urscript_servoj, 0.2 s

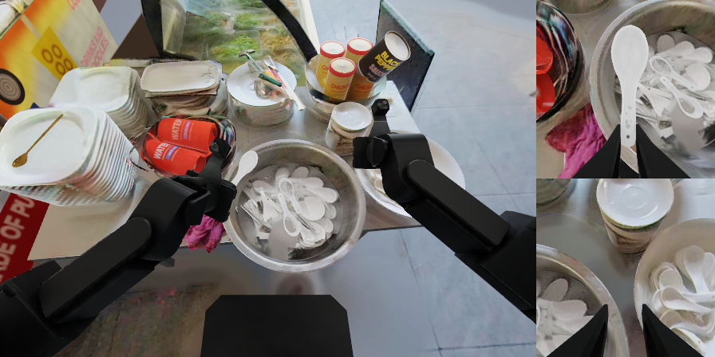R joints -21 30 44 -102 -29 -43 65, 562 -200 165, 56 0 -83, 1 -100 1, 33. L joints 9 -33 -45 119 27 26 -62, 455 115 182, 53 -31 -79, -45 -89 4, 14. Torso joints 0. Base. Camera 220 28 638, 50 0 -87, 0 -100 -1
servoj([-0.3614, 0.5171, 0.7602, -1.7820, -0.5041, -0.7528, 1.1331]) # right
rq_move(171) # right
servoj([0.1544, -0.5710, -0.7844, 2.0824, 0.4782, 0.4476, -1.0888]) # left
rq_move(219) # left
set_torso([0.000])
set_base([0.000, 0.000, 0.0000])

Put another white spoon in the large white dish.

servoj([-0.3614, 0.4567, 0.8437, -1.8134, -0.4354, -0.7656, 1.1740]) # right
rq_move(157) # right
servoj([0.1765, -0.6654, -0.7465, 2.0701, 0.6026, 0.3256, -1.0215]) # left
rq_move(255) # left
set_base([0.000, 0.000, 0.0003])
